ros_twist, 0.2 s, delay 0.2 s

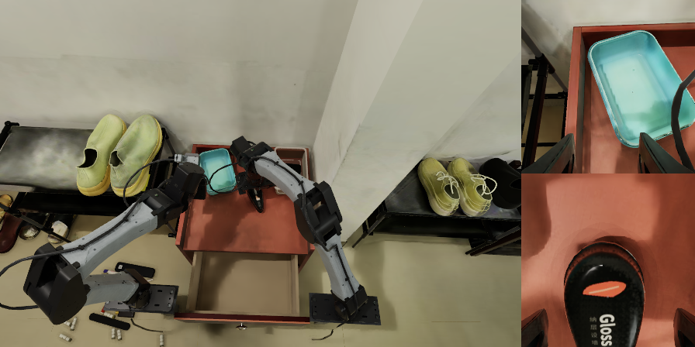R 373 -17 424, 11 0 -99, 30 -95 3, 79. L 334 173 542, 75 1 -66, 0 -100 -1, 42. Camera -103 -37 1345, 50 0 -86, 5 -100 2

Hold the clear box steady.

right_twist: {linear: {x: -0.002, y: 0.000, z: -0.041}, angular: {x: 0.00, y: 0.01, z: -0.01}}
right_gripper: {position: 0.080}
left_twist: {linear: {x: 0.000, y: 0.000, z: 0.000}, angular: {x: 0.00, y: 0.00, z: 0.00}}
left_gripper: {position: 0.040}
